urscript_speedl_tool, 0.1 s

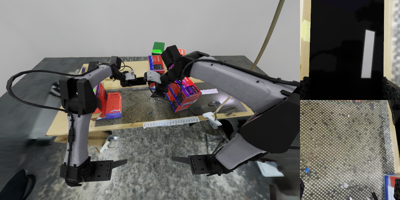R 19 374 319, -58 80 13, -4 -20 98, 94. L -159 516 517, 40 83 39, 13 37 -92, 69. Camera 546, 1 84 54, 100 -2 0

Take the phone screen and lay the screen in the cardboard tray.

speedl(in_tool([0.000, 0.000, 0.000, 0.00, 0.00, 0.00]), a=5) # right
rq_move(1) # right
speedl(in_tool([0.002, -0.002, -0.005, 0.00, 0.00, 0.00]), a=5) # left
rq_move(105) # left
